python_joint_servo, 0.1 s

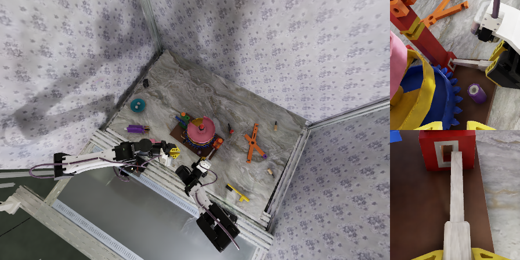R joints 71 99 34 -4 59 69, 224 -88 24, 87 -10 -48, -14 -99 -5, 13. L joints -47 45 27 -7 15 35, 178 62 183, 44 -81 -40, -87 -26 -43, 13. Camera 168 -44 942, 20 11 -97, 50 -87 0
right.servo_j([1.242, 1.733, 0.590, -0.062, 1.027, 1.204])
right.gripper.move(0.013)
left.servo_j([-0.826, 0.778, 0.466, -0.118, 0.256, 0.609])
left.gripper.move(0.013)

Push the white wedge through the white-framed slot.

right.servo_j([1.259, 1.750, 0.619, -0.089, 1.016, 1.211])
right.gripper.move(0.000)
left.gripper.move(0.012)
